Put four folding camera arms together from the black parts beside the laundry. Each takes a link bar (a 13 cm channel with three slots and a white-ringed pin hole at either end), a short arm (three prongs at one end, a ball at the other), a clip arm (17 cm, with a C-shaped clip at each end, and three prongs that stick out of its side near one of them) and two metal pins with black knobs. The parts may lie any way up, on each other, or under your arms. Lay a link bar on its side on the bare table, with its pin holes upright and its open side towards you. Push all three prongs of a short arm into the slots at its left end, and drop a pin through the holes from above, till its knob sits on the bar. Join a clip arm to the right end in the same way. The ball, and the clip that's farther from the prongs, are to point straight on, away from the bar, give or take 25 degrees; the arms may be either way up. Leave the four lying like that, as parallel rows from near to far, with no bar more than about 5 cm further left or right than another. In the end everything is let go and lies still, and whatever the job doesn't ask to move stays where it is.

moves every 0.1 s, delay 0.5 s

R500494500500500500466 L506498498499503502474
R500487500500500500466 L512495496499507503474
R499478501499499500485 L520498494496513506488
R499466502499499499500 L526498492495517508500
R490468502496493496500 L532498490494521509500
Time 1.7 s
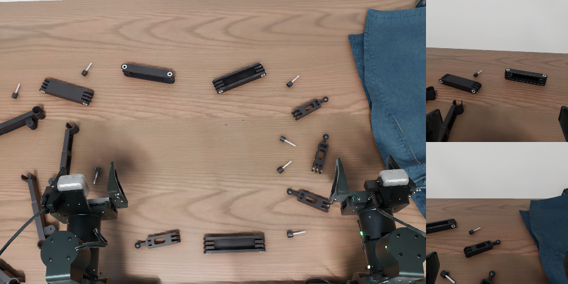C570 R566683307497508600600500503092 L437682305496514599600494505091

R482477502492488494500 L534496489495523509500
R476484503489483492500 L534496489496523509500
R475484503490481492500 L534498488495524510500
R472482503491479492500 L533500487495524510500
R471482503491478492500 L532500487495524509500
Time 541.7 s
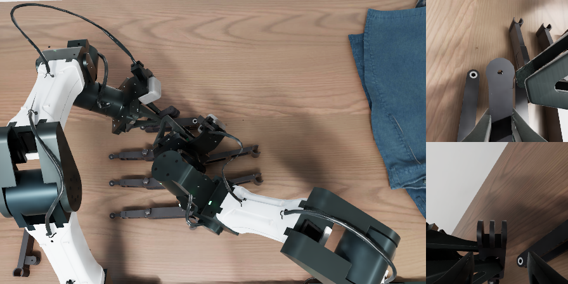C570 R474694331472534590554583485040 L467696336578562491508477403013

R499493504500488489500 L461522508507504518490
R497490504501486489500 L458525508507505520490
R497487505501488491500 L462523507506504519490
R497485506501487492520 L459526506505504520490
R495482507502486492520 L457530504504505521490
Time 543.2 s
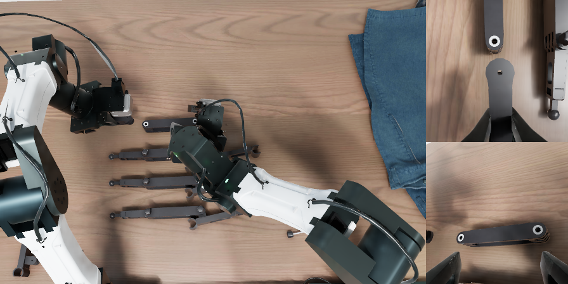C570 R481703333465559573590543509059 L439708341540592501503500400013

R492492507503474492500 L500522495494498502490
R492496506502473493500 L498519495493498502490
R492500506502473493500 L497518495494498502490
R492501506502472494500 L497518496494498502490
R492500505503472495500 L497517496494498502490
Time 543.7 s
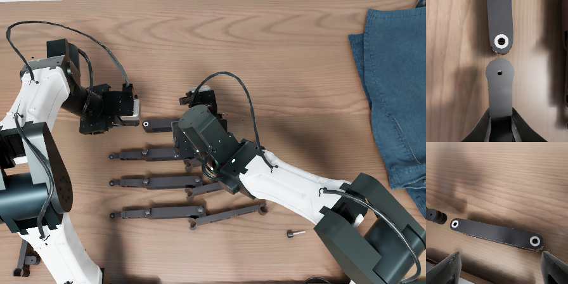C570 R482703335457566562590529532059 L442714342536593503501503400013

R492498505503472497500 L497514497495499502490
R493498505504471498500 L498507499498499502490
R493498506504471499500 L499501501
R493499505505471500500
R492499505505471502500
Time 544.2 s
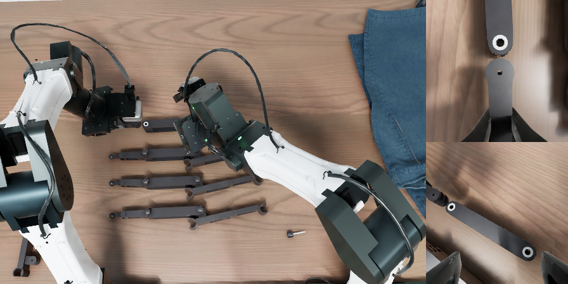C570 R483705338450572547580518557059 L442717342536593501502501400013

R493498504505470504500
R493498504506470506500
R494497504507472507500
R493495501506478507500
R493495501505479508500
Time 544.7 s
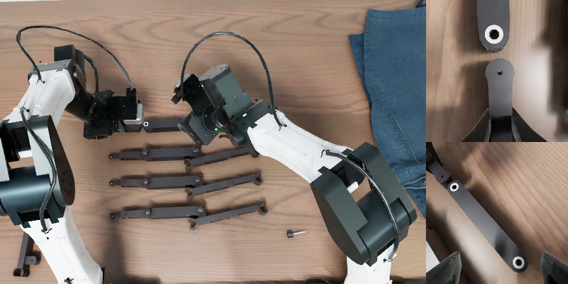C570 R483709341442575531559512580059 L441720341534594498503497400013

R494495502505479509500
R495495503505482509500
R495494500506482510500
R493492497506482511500
R493491497506481512500
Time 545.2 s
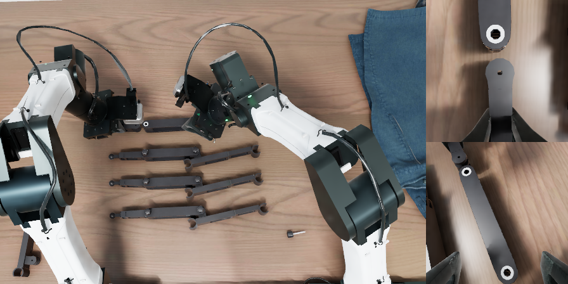C570 R483712343433573515532509594059 L441720341534594499503497400013

R494491497506480512500
R495491498505485510500
R495490499504490508500
R496489500502494506500
R497490501501496505500
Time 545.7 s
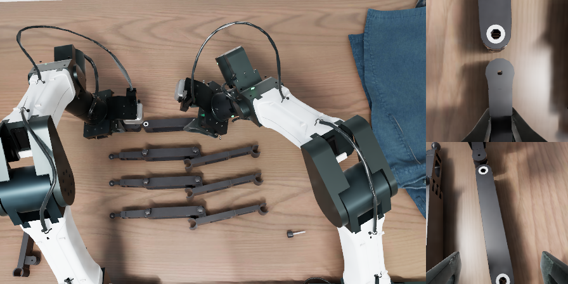C570 R482713344426567505511505599059 L441720341534594499503497400013

R497491502500498505500
R498492502499498504500
R498494501499499503500
R499496501
hold
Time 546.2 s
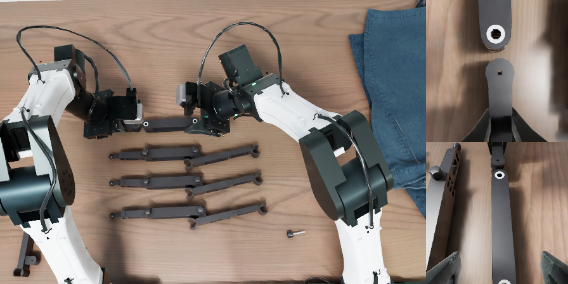C570 R481713343422563498498501600059 L441720341534594499503497400013

hold
hold
hold
R495507499
R490512496499499499500
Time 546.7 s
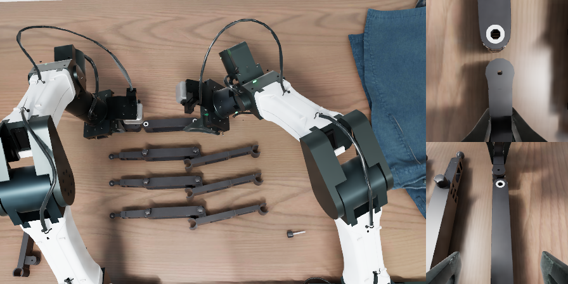C570 R480711343420560496496501600059 L441720341534594499503497400013

R491513495
R491513497
R488510498500500500500
R488506498
R489507496
R490508496
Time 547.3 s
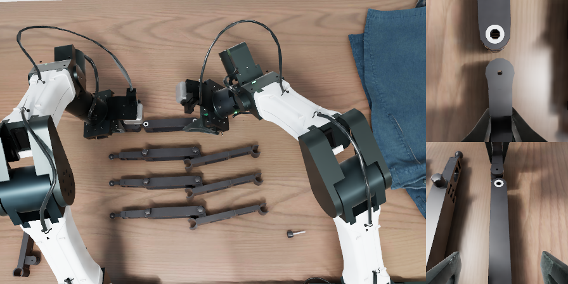C570 R480714344420560496496502600059 L441720341534594499503497400013

R490509497
R490510497500501499500
R489509498
R490509498
R492509497500501498500
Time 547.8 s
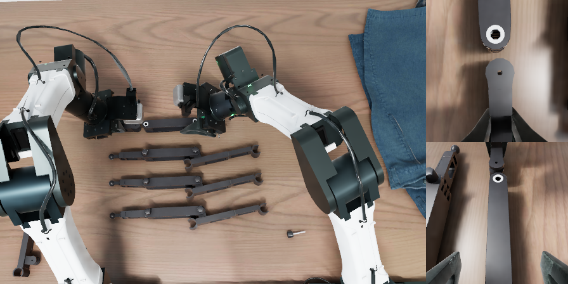C570 R478716344420559496496501600059 L441719341534594499503498400013

R493506498
R494503499
R495503498
R495503499
R495503499501501498493
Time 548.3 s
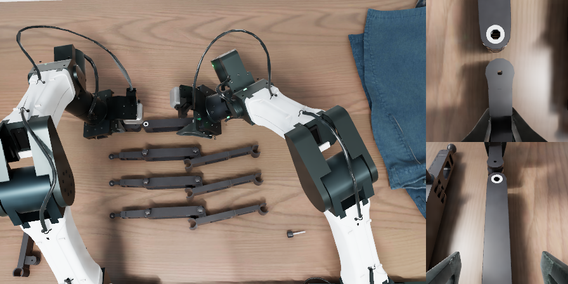C570 R476719344419558496496501600059 L441719341534594499503498400013

R496503498501501498493
R498502499501501499486
R500502499500501499486
R502502499499500499486
R502502498499500500486
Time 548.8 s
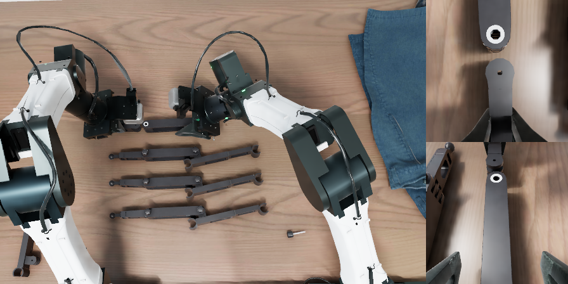C570 R475720344419559496496501600057 L441719341534594499503498400013

R501501498499500500486
R501501498499500500486
R502502498499500500486
R501501498499500500488
R501502498499500500493
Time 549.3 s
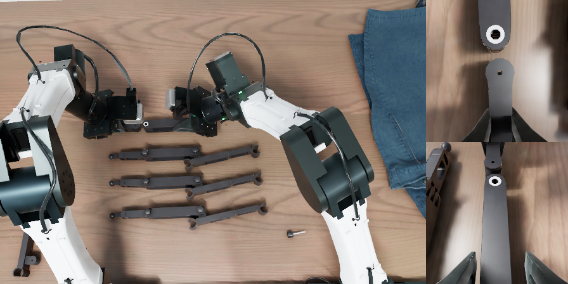C570 R474720344420560498497500600033 L441719341534594499503498400013

R501501498499500500493
R501502498499500500493
R501501498
R501501498
R501501498 L502501502
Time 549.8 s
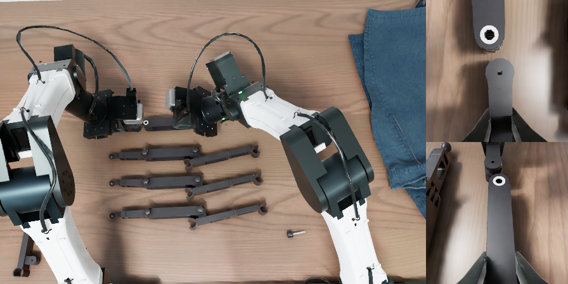C570 R474720344420560498497500600019 L441719341534594499503498400013

R501501498 L504502503499501500490
R501501498 L505502504
R501501498 L505501505
R501502498 L503501506
R501501499 L502501506
R501501499 L502502506
R501501499 L503504505
R501501499 L503504505
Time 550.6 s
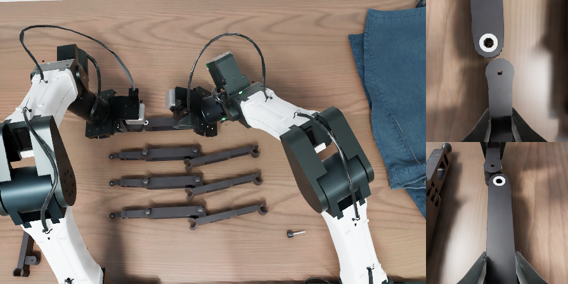C570 R474720344420559498497500600019 L442719341534594498502498400013

R501501499 L503505504
L503506504
L504507504
L504508504
L504508504
L504509503
L504510503
L505507504500499499490
L506505502
L509505501499500499490
L512505501499501499490
L514505501498502498490
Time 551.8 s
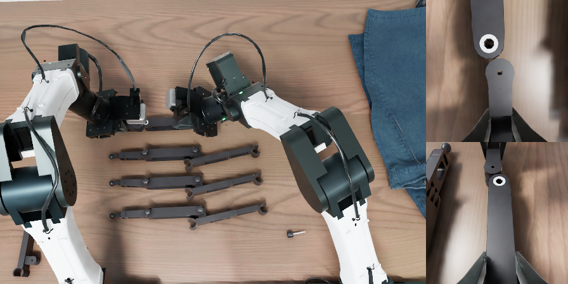C570 R474720344419559498497500600019 L443719342533594499502499400013

L514505500498502498490
L513505500498502497490
L513504500498502497490
L513504500498502496490
L513504501498502496490
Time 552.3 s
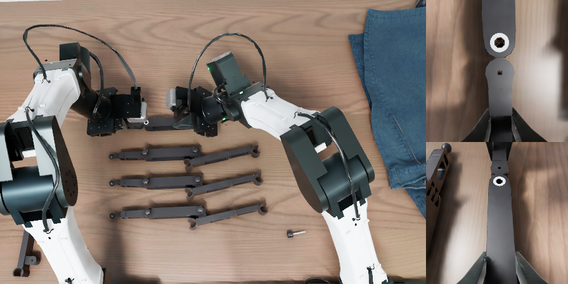C570 R474720344419559498497500600019 L443720343531595501502500400013

L513504501499502496490
L513504502499501496490
L512504501499501496490
R498501499 L510504500498501496490
R497501498 L509503499498500496490
R497501498 L509503500499500496490
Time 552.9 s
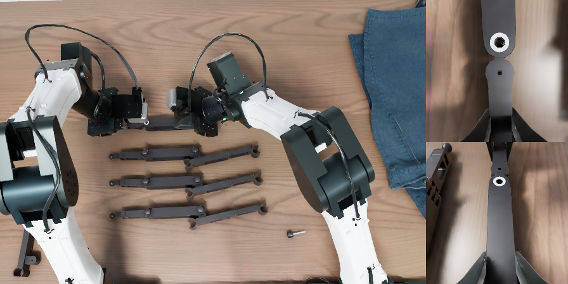C570 R474720344419559498497500600019 L443720343530595501501500400013

R496501498 L508502499499500496490
R496501498 L508502499499500497490
R496501498 L507502498499501497490
R496501498 L507501498499501497490
R496501498 L507501499499501497490
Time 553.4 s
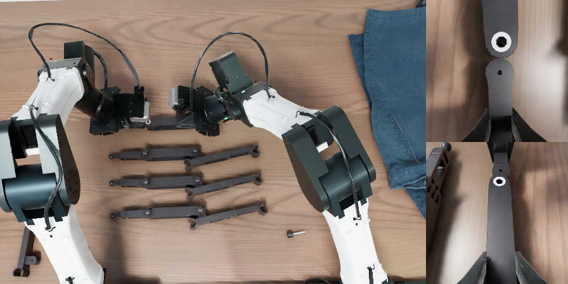C570 R475720344419559498498501600019 L444720344531595500501500400013

R496501498 L507501499500501497490
R496501498 L507501499500501497490
R496501498 L503500499
R496501499 L489499499
R496501499 L489499499
R496501499 L490500499
R497501499 L492500499
R497501500 L492499499
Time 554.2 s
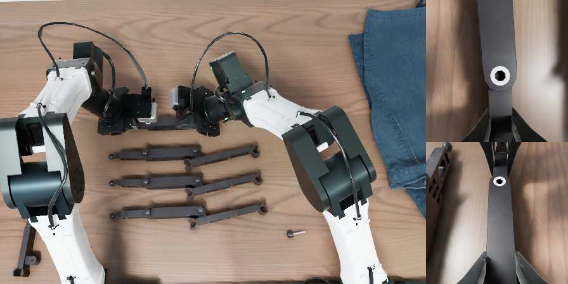C570 R475720344419559497498501600019 L449721343534594498498499400013

R497501500 L493499500
R498501500 L494499500
L495499501
L496499500
L496499500
L496499500
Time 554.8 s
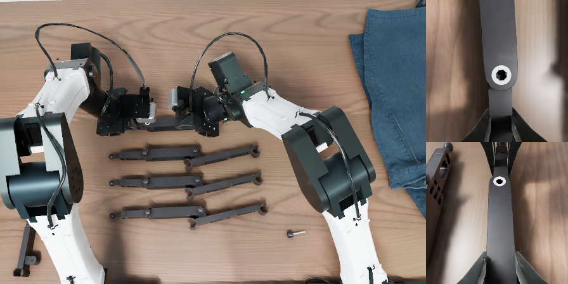C570 R475720344419559497497501600019 L448721343536593498499499400013

L496499499
L497499498
L497499498
R501500502 L498498500
R501500502 L498499501
R501500502 L498499501
L499499501
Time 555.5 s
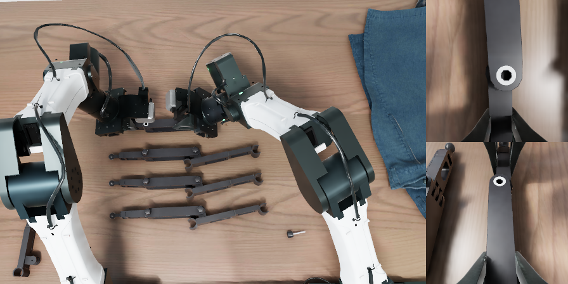C570 R474720343419559497497501600019 L447721343535594498500498400013

hold
hold
hold
hold
hold
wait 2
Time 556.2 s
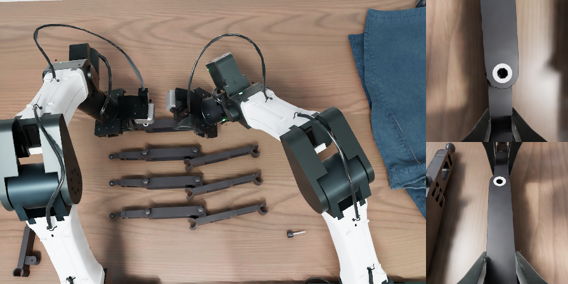C570 R474720343419559497496501600019 L447721342534594498500499400013

hold
L501500499
L503500498499501500490
L503500499
L503500499
L503500500
L503500500
L503500500
L503500500
hold
hold
L501500501500500500534
L501500501500500500534
L501500501500500500521
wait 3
